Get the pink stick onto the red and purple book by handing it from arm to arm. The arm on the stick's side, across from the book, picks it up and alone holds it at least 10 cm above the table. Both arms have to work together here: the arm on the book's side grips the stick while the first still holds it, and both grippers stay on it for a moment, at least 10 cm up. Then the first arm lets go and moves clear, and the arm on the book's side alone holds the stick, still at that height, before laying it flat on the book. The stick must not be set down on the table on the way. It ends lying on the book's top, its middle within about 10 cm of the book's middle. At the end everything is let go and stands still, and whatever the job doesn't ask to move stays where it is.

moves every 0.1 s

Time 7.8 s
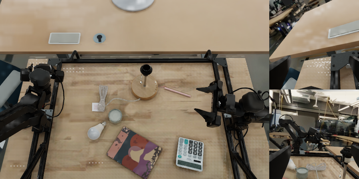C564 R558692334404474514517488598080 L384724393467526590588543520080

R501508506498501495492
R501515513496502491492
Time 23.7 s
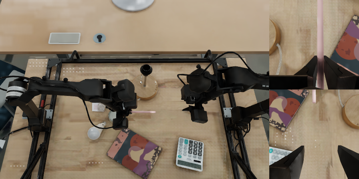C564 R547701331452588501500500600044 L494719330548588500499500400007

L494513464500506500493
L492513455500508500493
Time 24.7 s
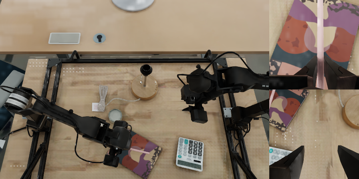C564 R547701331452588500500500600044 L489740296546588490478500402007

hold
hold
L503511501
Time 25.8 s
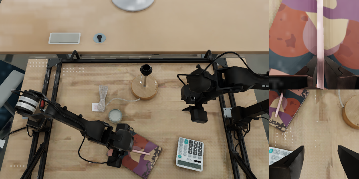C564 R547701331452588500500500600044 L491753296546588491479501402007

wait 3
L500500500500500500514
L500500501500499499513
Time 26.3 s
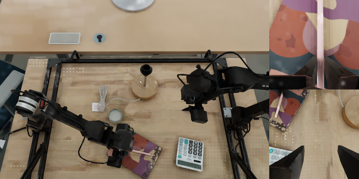C564 R547701331452588500500500600044 L491752296546588491478501402009

L499500500500500500510
hold
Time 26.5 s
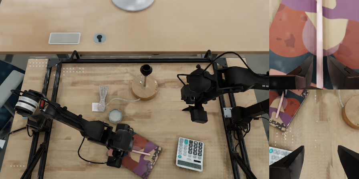C564 R547701331452588500500500600044 L490753296546588490478501402019

hold
hold
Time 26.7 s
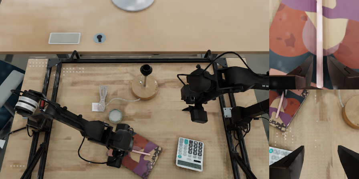C564 R547701331452588500500500600044 L490753296546588491478501402019

hold
L500490500500500500521
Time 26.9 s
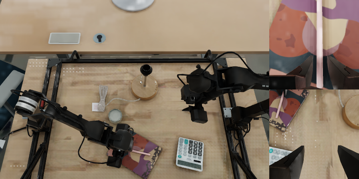C564 R547701331452588500500500600044 L490752296546588490478501402023

L499480501501500500521
L496466500500500500513
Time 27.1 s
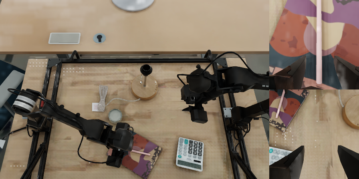C564 R547701331452588500500500600044 L490749296546588491478501402038

L492457501
L488455503
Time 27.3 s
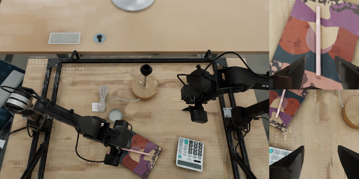C564 R547701331452588500500500600044 L489738297546588491478501402039

L486459503
L487469503
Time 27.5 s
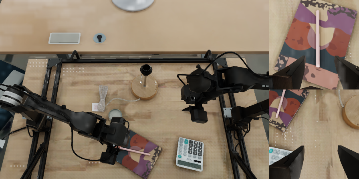C564 R547701331452588500500500600044 L486731297546588490478501402039

L489476502
L494489502
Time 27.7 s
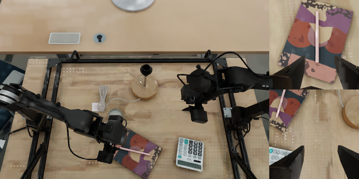C564 R547701331452588500500500600044 L484727298546588490478501402039

L499496501
hold
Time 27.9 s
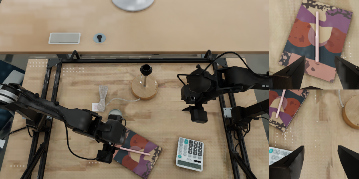C564 R547701331452588500500500600044 L484726298546588490478501402039

hold
hold
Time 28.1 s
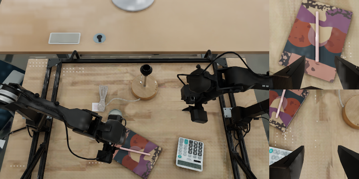C564 R547701331452588500500500600044 L484726298546588490478501402039

hold
hold
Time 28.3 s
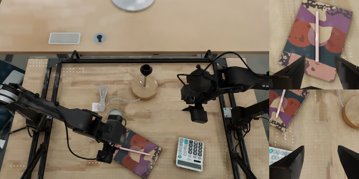C564 R547701331452588500500500600044 L484726298546588490478501402039

hold
hold
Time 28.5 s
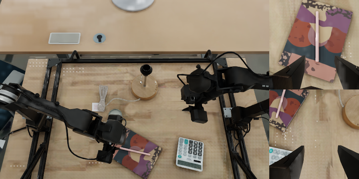C564 R547701331452588500500500600044 L484726298546588490478501402039

hold
hold
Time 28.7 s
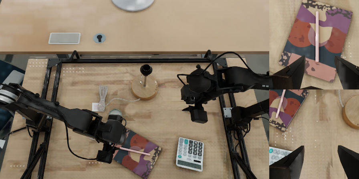C564 R547701331452588500500500600044 L484726298546588490478501402039

hold
hold
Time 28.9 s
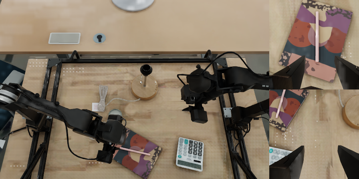C564 R547701331452588500500500600044 L484726298546588490478501402039

done
